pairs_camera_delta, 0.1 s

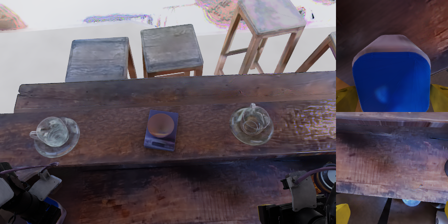R 286 229 668, -10 -3 99, 98 -15 9, 94. L -375 297 810, 0 50 87, 91 36 -21, 73. Camera 956, 0 -49 -87

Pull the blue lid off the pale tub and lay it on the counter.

R: position x=+0 y=+0 z=+0 rotation rx=-0.1 ry=+0.0 rz=+0.0 grip=+1 | L: position x=+0 y=-15 z=-27 rotation rx=-0.1 ry=+0.1 rz=-0.1 grip=-14
